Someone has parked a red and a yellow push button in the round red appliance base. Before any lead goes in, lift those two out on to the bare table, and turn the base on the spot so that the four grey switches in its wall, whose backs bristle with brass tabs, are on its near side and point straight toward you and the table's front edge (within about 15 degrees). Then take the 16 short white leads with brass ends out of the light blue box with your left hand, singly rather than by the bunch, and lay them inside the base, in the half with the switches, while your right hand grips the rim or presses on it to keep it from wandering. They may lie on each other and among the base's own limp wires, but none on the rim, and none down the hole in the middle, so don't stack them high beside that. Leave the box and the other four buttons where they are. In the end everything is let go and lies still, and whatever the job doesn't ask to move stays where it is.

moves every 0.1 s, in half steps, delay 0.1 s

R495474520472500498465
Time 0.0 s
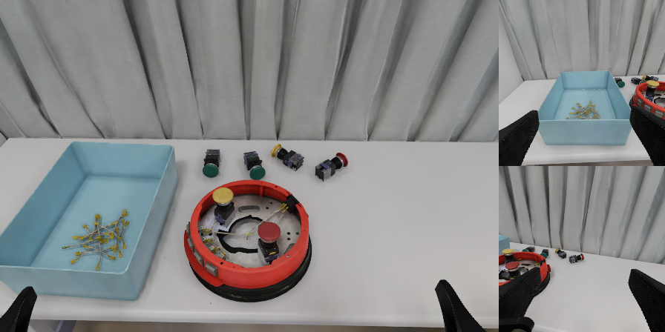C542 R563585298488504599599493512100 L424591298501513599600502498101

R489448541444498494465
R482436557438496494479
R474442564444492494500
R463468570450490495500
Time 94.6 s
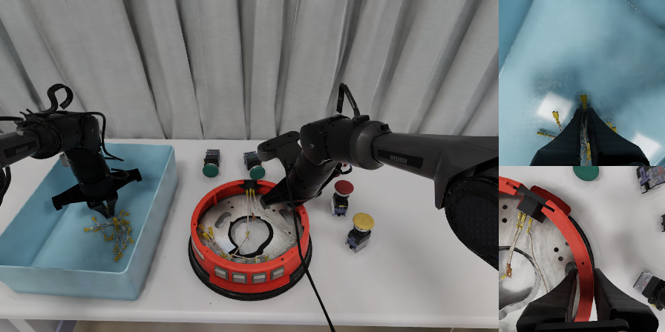C542 R519627363488594531588495548017 L425639367495600507587501550002

R506510494 L497512490
R506510494 L497512490
R506510494 L497512490
R506510494 L496442496504500500498
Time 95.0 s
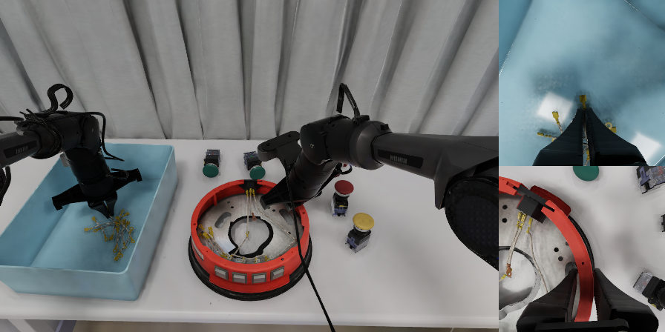C542 R519627363488594531588495548017 L425639367495600507587501550002

R506510494 L498372498512500501498
R506510494 L515322483522492493498
R506510494 L534292474535482486498
R506510494 L581362427521478483498
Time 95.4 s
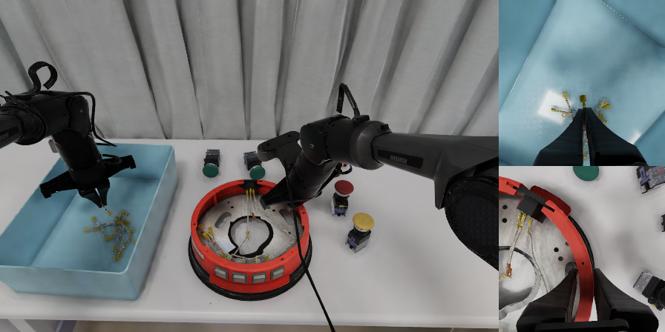C542 R519627363488594531588495548017 L425623364496599510586498551002

R506510494 L624444382501478484498
R506510494 L615486393495484486498
R506508494 L585486429503488488498
R506510494 L535480482508492493498
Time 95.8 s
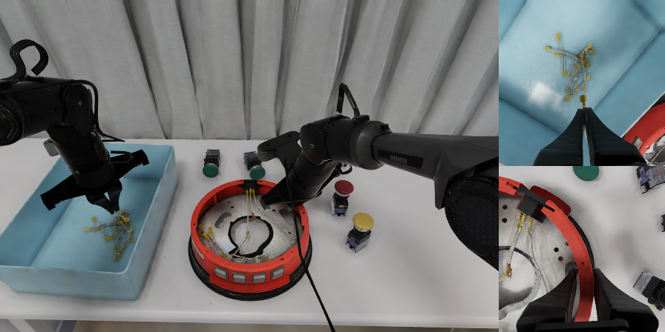C542 R519627363488594531588495548017 L442613345501599510580493559002

R506510494 L507482512508496497498
R506510494 L501488518506498498498
R506508494 L501488518506498498498
R506510494 L501490516506498498498
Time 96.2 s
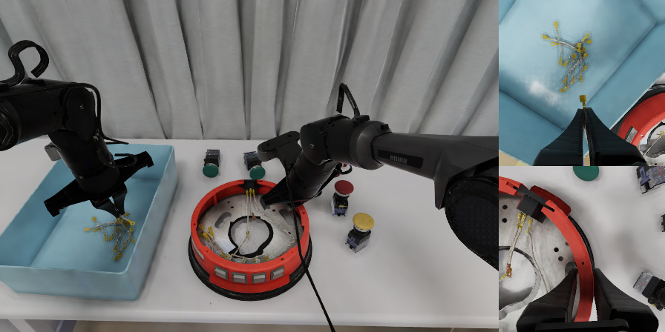C542 R519627363488594531588495548017 L443612345501599512579492560002

R506510494 L501490514506498498498
R506508494 L501492514506498498498
R506510494 L501492514
R506510494 L501492514
R506510494 L501494512
R506510494 L502496506
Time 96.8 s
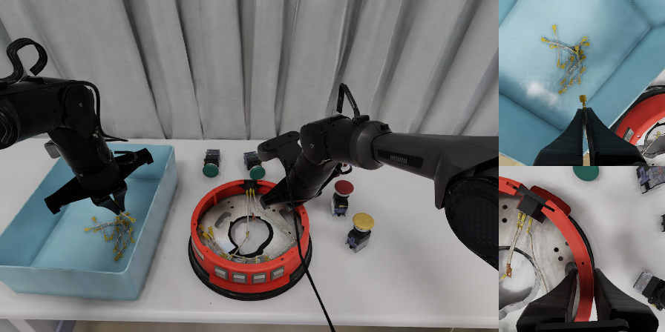C542 R519627363488594531588495548017 L443611346502599514579490560002

R506510494
R506510494
R506510494
R506510494 L564492496502506498498
R506510494 L627484492504512498498
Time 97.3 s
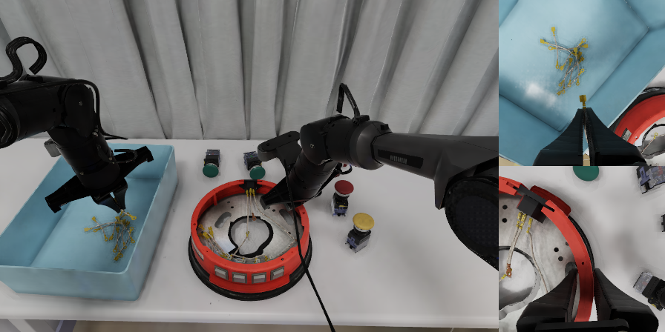C542 R519627363488594531588495548017 L444611347502599515579489561002

R506508494 L671490487506518498498
R506510494 L680500479506518500498
R506510494 L662514480504516502498
R506510494 L647522483504514502498
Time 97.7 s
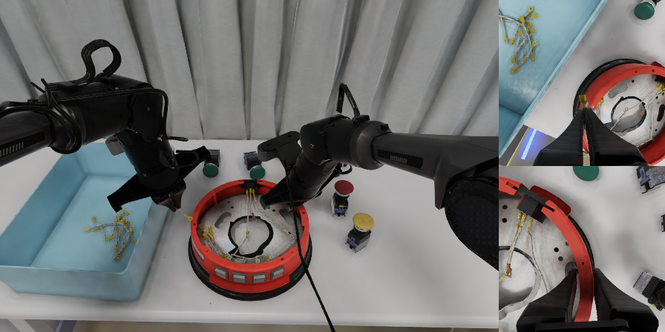C542 R519627363488594531588495548017 L470610346506598518583485553002

R506510494 L581530481498508506498
R506510494 L521534477489502509498
R506510494 L473552478481500515498
R506510494 L451568481477500521498
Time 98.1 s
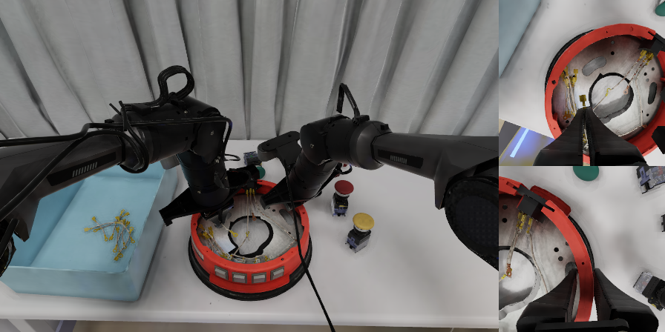C542 R519627363488594531588495548017 L485616343504599515586488550002

R506510494 L463568486483500515498
R506510494 L477560488492502507498
R506510494 L487534491
R506510494 L492512494
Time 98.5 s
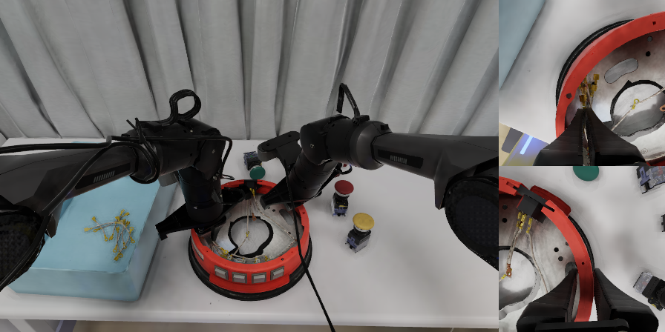C542 R519627363488594531588495548017 L481627342499600508586497551002

R506510494 L494496498
R506508494 L494488500
R506510494 L494490500
R506510494 L494488500
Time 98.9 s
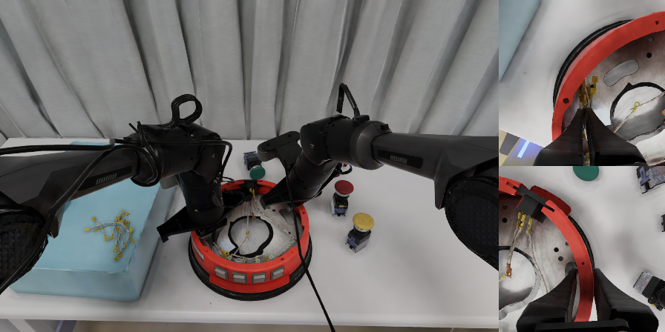C542 R519627363488594531588495548017 L481628342500600509586496551002

R506510494 L492492495498502504514
R506510494 L490492493498502504507
R506510494 L490492493
R506510494 L490492493
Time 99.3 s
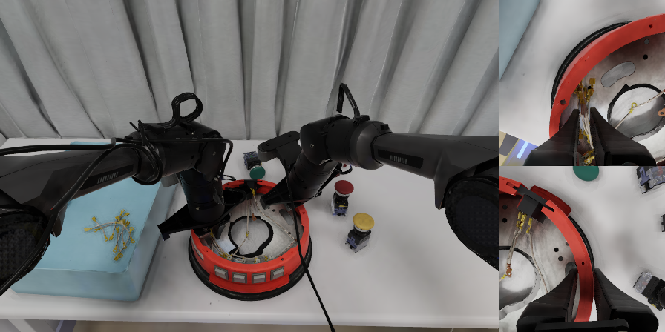C542 R519627363488594531588495548017 L481627343499600509586496551008

R506510494 L492492494
R506510494 L494492498
R506510494 L496492498
R506510494 L510422507521502489500
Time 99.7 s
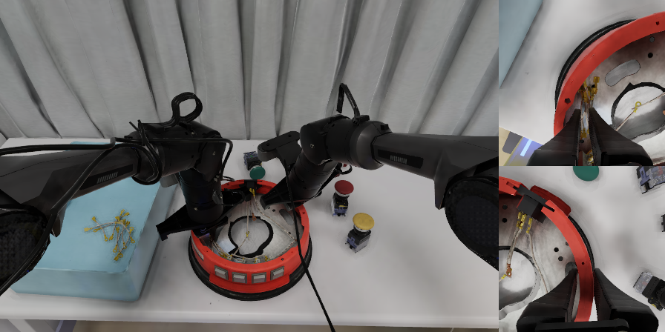C542 R519627363488594531588495548017 L481627342498600508586498551008

R506510494 L521352513540502474500
R506510494 L432378536527494486500
R506510494 L338438556504486500500
R506510494 L298500563491482509500
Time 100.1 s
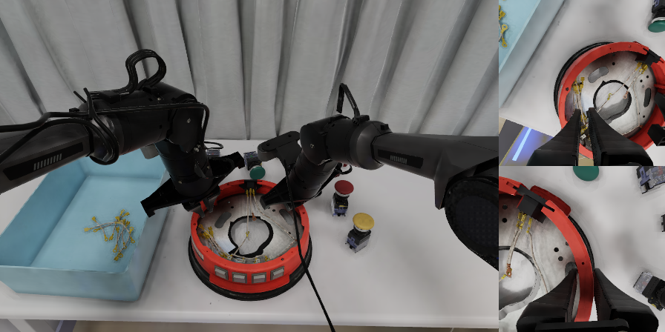C542 R519627363488594531588495548017 L476609346506598521585484551008

R506510494 L308520554493484510500
R506510494 L344528550496486506500
R506510494 L363534549496488506500
R506510494 L366550554496488506516
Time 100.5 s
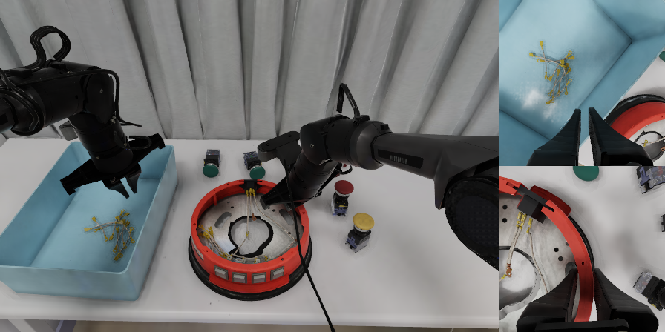C542 R519627363488594531588495548017 L441610355497599517579492561008

R506510494 L364562555496488506516
R506510494 L374570552492488505509
R506510494 L385570551490490507500
R506510494 L438578532488496503500
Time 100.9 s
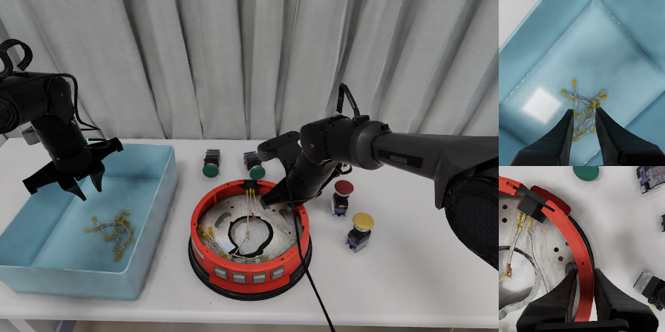C542 R519627363488594531588495548017 L421618362494599512575497566024

R506510494 L487586509486504499500
R506510494 L514582499488506497500
R506510494 L522572499492504497500
R506510494 L520548501
